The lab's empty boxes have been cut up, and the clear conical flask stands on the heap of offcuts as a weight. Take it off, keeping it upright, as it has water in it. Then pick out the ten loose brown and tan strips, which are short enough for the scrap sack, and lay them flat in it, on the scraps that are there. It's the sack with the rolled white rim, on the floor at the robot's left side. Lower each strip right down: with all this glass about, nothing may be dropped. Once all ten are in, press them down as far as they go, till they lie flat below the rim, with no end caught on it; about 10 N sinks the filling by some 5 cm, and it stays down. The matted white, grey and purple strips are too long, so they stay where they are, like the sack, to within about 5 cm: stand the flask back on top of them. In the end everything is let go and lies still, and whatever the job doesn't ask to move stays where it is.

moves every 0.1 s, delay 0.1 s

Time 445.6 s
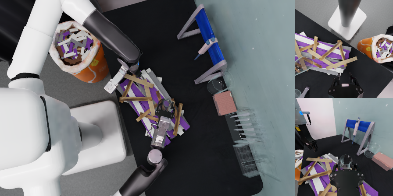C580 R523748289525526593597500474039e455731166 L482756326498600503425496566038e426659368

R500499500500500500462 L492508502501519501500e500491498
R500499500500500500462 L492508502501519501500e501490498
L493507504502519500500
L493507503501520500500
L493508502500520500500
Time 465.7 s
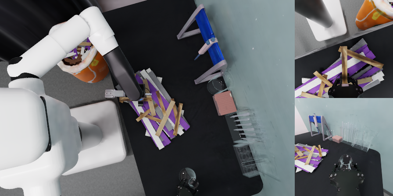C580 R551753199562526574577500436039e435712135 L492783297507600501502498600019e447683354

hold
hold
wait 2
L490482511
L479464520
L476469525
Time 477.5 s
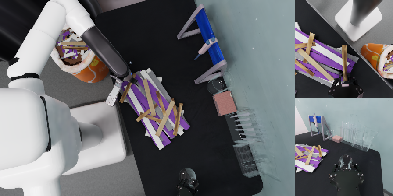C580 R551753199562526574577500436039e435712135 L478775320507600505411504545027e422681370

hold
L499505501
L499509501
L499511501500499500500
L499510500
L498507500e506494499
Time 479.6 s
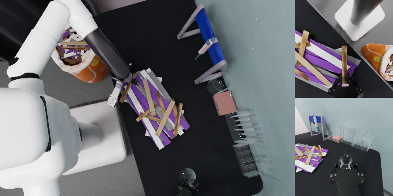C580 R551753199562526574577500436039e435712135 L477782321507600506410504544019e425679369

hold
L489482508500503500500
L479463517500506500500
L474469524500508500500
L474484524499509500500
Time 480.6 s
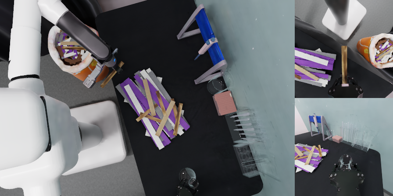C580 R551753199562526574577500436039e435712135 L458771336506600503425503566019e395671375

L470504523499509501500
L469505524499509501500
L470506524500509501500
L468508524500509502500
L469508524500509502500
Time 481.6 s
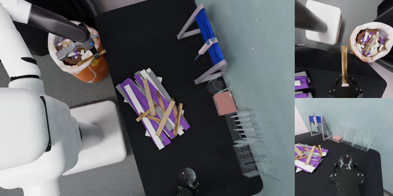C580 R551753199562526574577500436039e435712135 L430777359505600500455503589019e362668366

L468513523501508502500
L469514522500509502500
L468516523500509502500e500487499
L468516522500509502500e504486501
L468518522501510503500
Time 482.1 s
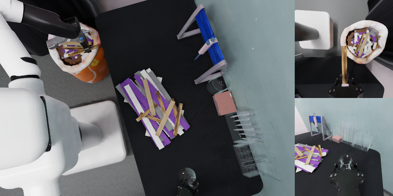C580 R551753199562526574577500436039e435712135 L417784370504600499471502596019e358664363

L470519521501510503500
L471520520500510502500
L472522519500510502500
L473524519501510503500
L474524518501511502500
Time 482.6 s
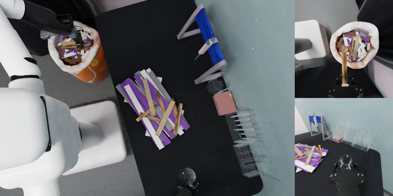C580 R551753199562526574577500436039e435712135 L404794380502600500490500599019e362662365

L476527516500509502500e524505512
L476529515500506502500e529509514
L477531513500506502500
L478533511500503502500
L483534509
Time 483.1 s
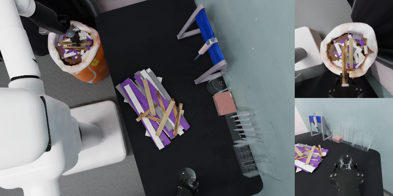C580 R551753199562526574577500436039e435712135 L395807387502600500502500600019e374667371

L486534508
L489521505
L492519502
L495520502
L496521500e510521499
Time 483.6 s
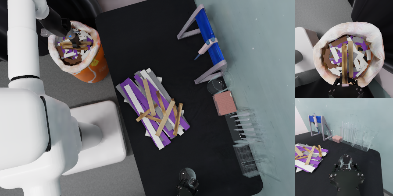C580 R551753199562526574577500436039e435712135 L391820390502600500502500600019e387677374

L495517500e503517498
L494514500
L494511500
L498509501
L498507501
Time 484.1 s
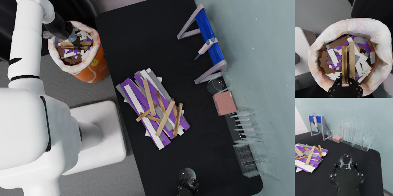C580 R551753199562526574577500436039e435712135 L390828390501600500503500600019e391684373

L498507500
L498507500
L499508500
L499505500
L498502500
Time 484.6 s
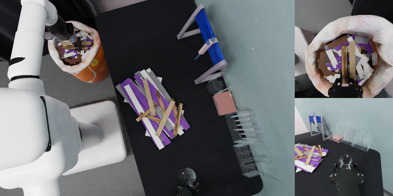C580 R551753199562526574577500436039e435712135 L390831390501600500503500600019e393688373

hold
hold
hold
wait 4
L500500500500500500514
L500500500500500500508
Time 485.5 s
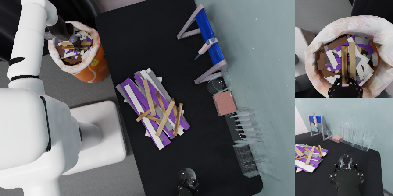C580 R551753199562526574577500436039e435712135 L390831390501600500503500600021e393688373

hold
hold
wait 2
L503475499
L506451498
L516440498501496499500
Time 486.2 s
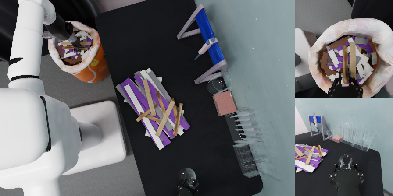C580 R551753199562526574577500436039e435712135 L389826389499600499504501600027e390683373

L526442492501494498500
L535448486500488497506
L536453484500482497506
L539460479500481498500
L540463476500481498500
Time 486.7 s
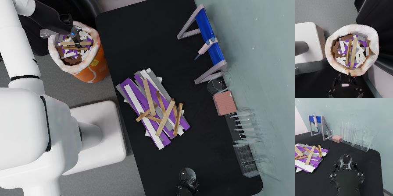C580 R551753199562526574577500436039e435712135 L400800384499600500484500599032e372663370

L538471476500484498500
L532477479500487498500e496495498
L529480480500488498500e500497499
L526482479500488500500
L526484478500488500500
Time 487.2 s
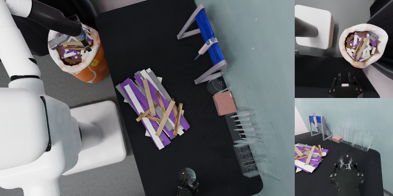C580 R551753199562526574577500436039e435712135 L416787373501600500456500590033e367660368

L530484478500488499500
L530485477500488498500
L530487477500488498500
L529487477500488499500
L530488476500489499500
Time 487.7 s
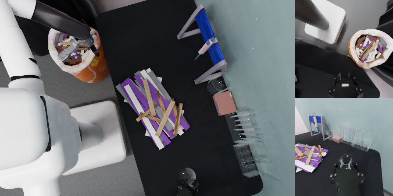C580 R551753199562526574577500436039e435712135 L429781362501600500436500576033e370663369

L531489475500489498500
L530489475500488499500
L530490475500488499500
L531491475500489498500
L529491474500489499500
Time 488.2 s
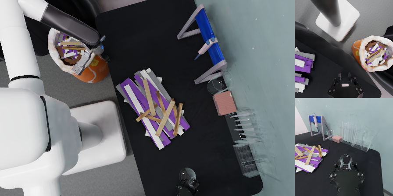C580 R551753199562526574577500436039e435712135 L443776350501600501419501559033e379668372

L529491474500488499500
L530492473500488499500
L530493474500489499500
L530494474500489499500
L530494474500488499500
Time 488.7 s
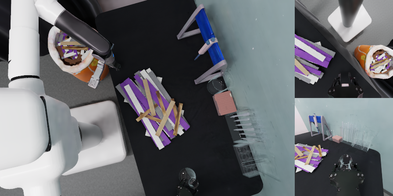C580 R551753199562526574577500436039e435712135 L456773338502600501408501539033e394675375

L529495474500488499500
L529495474500488499500
L529496474500488499500
L529496473500488499500
L529498473500488499500
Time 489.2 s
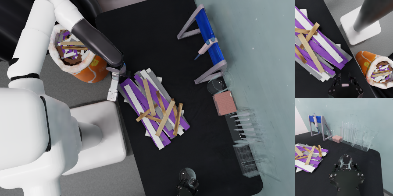C580 R551753199562526574577500436039e435712135 L470771325502600502401502516033e412681372

L529498473500488499500
L528499473500488499500e541500484
L529500473500488499500e541497482
L530500476501488499500
L529501475501488499500
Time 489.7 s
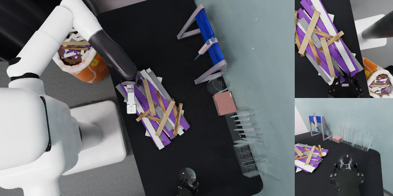C580 R551753199562526574577500436039e435712135 L484771312502600503400502492033e431684365

L528503474500490500500
L524505476500494500500e530500478
L521505480500495500500e525496480
L518502487501496499500
L512501492
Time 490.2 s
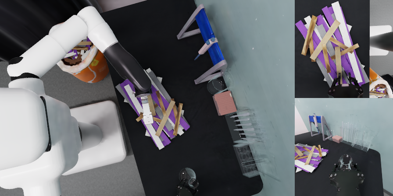C580 R551753199562526574577500436039e435712135 L496773301502600503403503478033e445686355

L509502493
L508504493e510495491
L508503492e511494491
L508502496
L507502496
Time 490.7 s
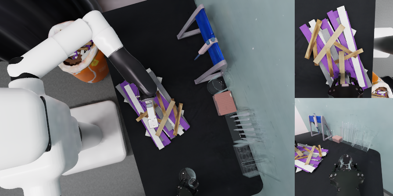C580 R551753199562526574577500436039e435712135 L500774297502600503403503476033e449686351

L505502495
L505502495
L504503495
L503502497
Le503495498
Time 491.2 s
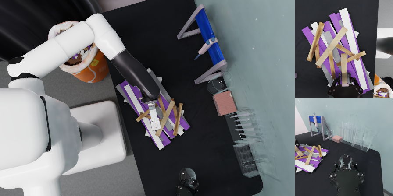C580 R551753199562526574577500436039e435712135 L503775295503600504403503476033e451686348

Le502494499
L501499502
hold
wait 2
L501503500
L501507500
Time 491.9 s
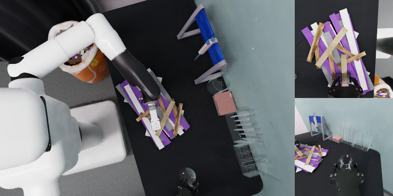C580 R551753199562526574577500436039e435712135 L503775295503600503403503477033e452685348

L501511500
L500512499
L499510500
L499509500
L500509500
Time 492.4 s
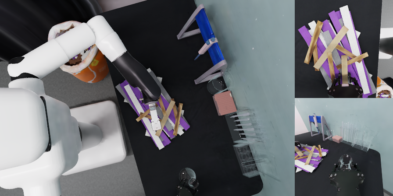C580 R551753199562526574577500436039e435712135 L503779295503600503403503477033e452687347

L499508500500500501495
L499506500500500501495
L499504500500500500495
L498504499500500500495
L497504499500500501495e502498499
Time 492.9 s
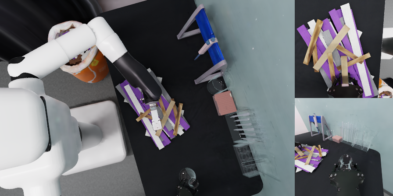C580 R551753199562526574577500436039e435712135 L504781296503600503403504476026e452688346

L496504499500500501495e502497499
L496503499500500501495
L496503500500500501495
L495503500500500501495
L495503499500501501508
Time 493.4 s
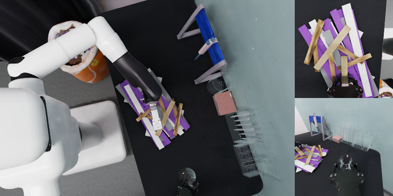C580 R551753199562526574577500436039e435712135 L505781296504600503403504476023e453687346

L495503499
L495503499
L496502500
L500500500500500500500
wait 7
L488483510500502500500
L476466519500503500500
L474468525500507499500
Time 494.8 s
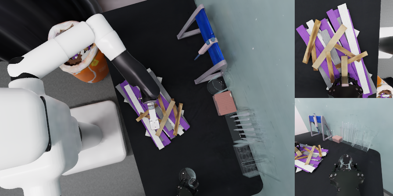C580 R551753199562526574577500436039e435712135 L501778297503600503403504478023e450685349

L474481524500511499500
L472489525500513500500
L473492525500513500500
L473494525501512499500
L472495524501512500500
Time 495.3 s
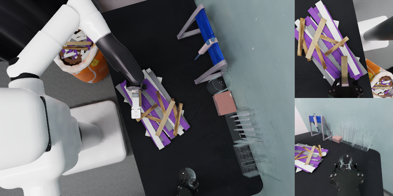C580 R551753199562526574577500436039e435712135 L487770309504600502400504498023e437675363

L471496523500512500500
L472497524500512500500
L471498525500512500500
L471499524500512500500
L471499524500512500500
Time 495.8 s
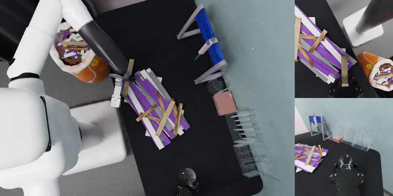C580 R551753199562526574577500436039e435712135 L472769320504600501402504521023e421670371

L471500524500512500500
L471501524500511500500
L470501523500511500500
L471501523500512500500
L471502523500512500500
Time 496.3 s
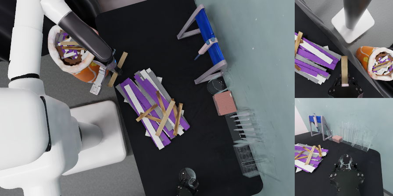C580 R551753199562526574577500436039e435712135 L458770332504600500410504543023e399669375

L471503524500511500500
L471504523500511500500
L471504523500511500500
L471505523500511500500
L470505523500511500500
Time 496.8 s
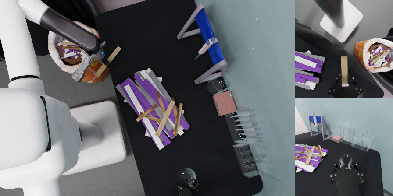C580 R551753199562526574577500436039e435712135 L443771343504600499422503562023e376671371

L471506523500511500500
L471506524500511501500e470494485
L470507525500511501500e474490486
L469507525501511501500
L468508525501511501500
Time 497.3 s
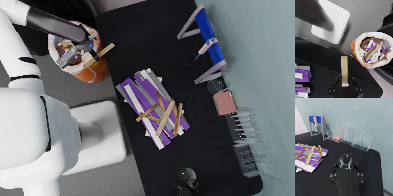C580 R551753199562526574577500436039e435712135 L429775354504600498438504578023e359670364

L470508524500511501500
L470509524500510501500
L470510524501511501500e493482494
L469511523500511501500e499477498
L467511524500512502500
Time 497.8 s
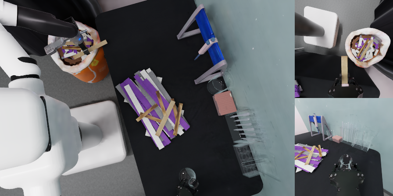C580 R551753199562526574577500436039e435712135 L415779365504600497456504590023e352666359

L468512524501512501500
L470512524501511501500
L469514522501511502500e512483506
L470515523501512501500e517484510
L469516522500513502500
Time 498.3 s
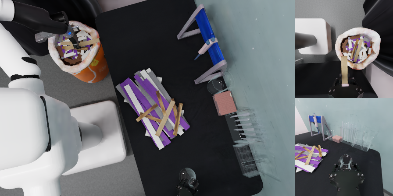C580 R551753199562526574577500436039e435712135 L402785376503600498477503597023e354659359

L469518522501512502500
L472520521501512502500
L472520520500513502500
L475522521500509501500e522506514
L475524520500505501500e525510515
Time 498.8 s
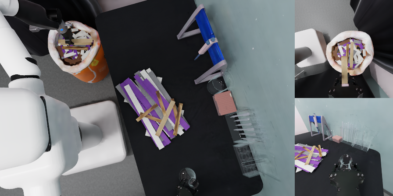C580 R551753199562526574577500436039e435712135 L389795386502600498499502600023e362659364

L475525518500504502500
L478528516
L482531515
L484532515
L486533512
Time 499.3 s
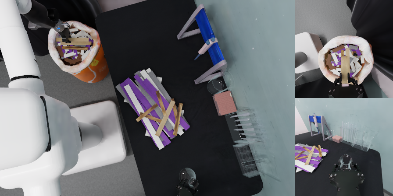C580 R551753199562526574577500436039e435712135 L380808394502600497502503600023e375667371

L490534509
L492532505
L492523503e508527497
L493519501e497520496
L495516502
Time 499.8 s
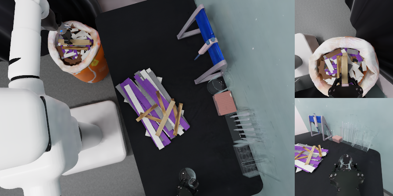C580 R551753199562526574577500436039e435712135 L377822398501600497503503600023e390683373

L496515499
L500513499
L501510500
L501509500
L501508500
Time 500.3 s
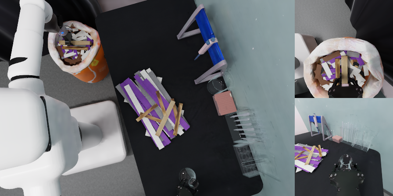C580 R551753199562526574577500436039e435712135 L376828398500600498503502600023e390690372

L501508500
L501508500
L501506500
L501503499
hold
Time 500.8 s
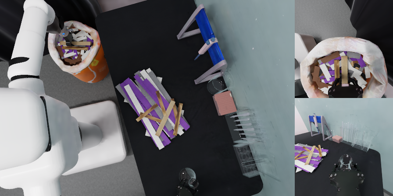C580 R551753199562526574577500436039e435712135 L376832399500600498503502600023e391694371

hold
hold
L501500500500500500514
L500500500500500500507
hold
hold
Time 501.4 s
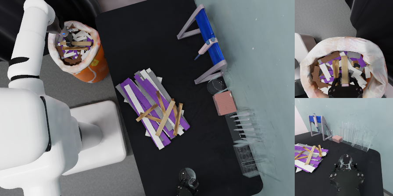C580 R551753199562526574577500436039e435712135 L376832399500600498503502600032e391694371

hold
hold
hold
L504476499
L508452498
L520441499
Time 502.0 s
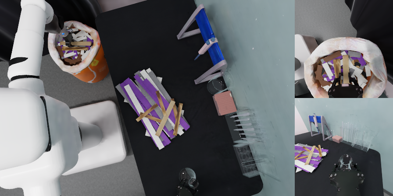C580 R551753199562526574577500436039e435712135 L376826397499600497504503600031e389688372

L530444494501498497500
L542450486501495496500
L544453483501492497500
L548459476500492497500
L548462474501493497500
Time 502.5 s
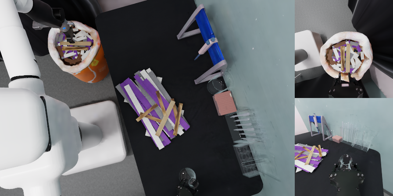C580 R551753199562526574577500436039e435712135 L389801391499600498497502600031e373662370

L541471474500494498500
L534478477500495498500e496489496
L529483479500496499500e500492498
L525485477500497500500
L526485477500496499500
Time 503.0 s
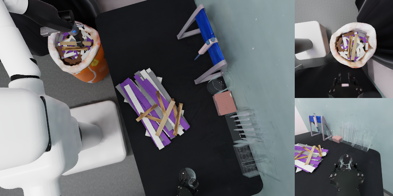C580 R551753199562526574577500436039e435712135 L407789380501600499487501599031e367656367

L529485477500496499500
L529486477500496499500
L530487476500496499500
L529488475500497499500
L530489474500497499500
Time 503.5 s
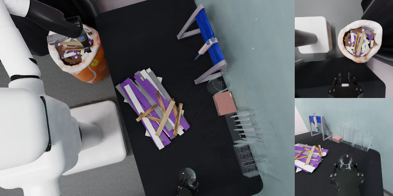C580 R551753199562526574577500436039e435712135 L419782369500600500478500598031e367658367

L529490474500497499500
L530490473500497499500
L529490473500497499500
L529491473500497499500
L529492473500496498500
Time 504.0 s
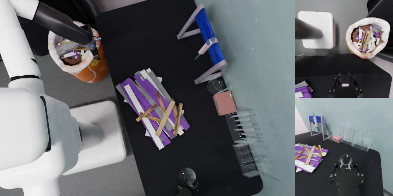C580 R551753199562526574577500436039e435712135 L433777356500600501471499596031e373663370

L529492472499496498500
L528492472499497499500
L529493473500497499500
L529494472500497499500
L528494471500497499500
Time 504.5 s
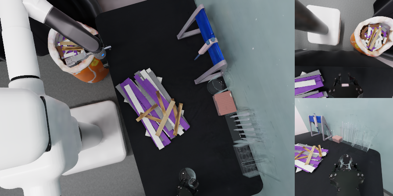C580 R551753199562526574577500436039e435712135 L446774344501600501463500593031e383671373

L528494471500497499500
L528495471500497499500
L528495471500496499500
L528496471500496500500
L528496471500497500500
